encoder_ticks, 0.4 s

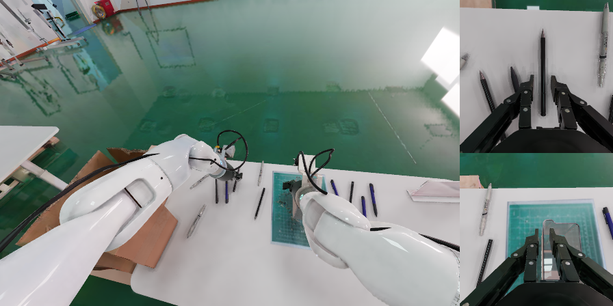R joints 83 -80 -80 81 -161 -74 160, 599 -64 100, 65 3 -76, 5 -100 0, 17. L joints -88 77 61 -33 126 54 -109, 618 192 28, 41 -7 -91, 3 -100 9, 26. Camera 215 21 707, 61 26 -75, 25 -96 -12
2989,1134,1140,2974,211,1207,3873,17,1049,2921,2742,1675,3482,2658,804,26

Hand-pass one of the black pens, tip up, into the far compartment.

3096,1128,1196,2963,374,1141,3794,31,1062,2931,2740,1699,3481,2631,812,0
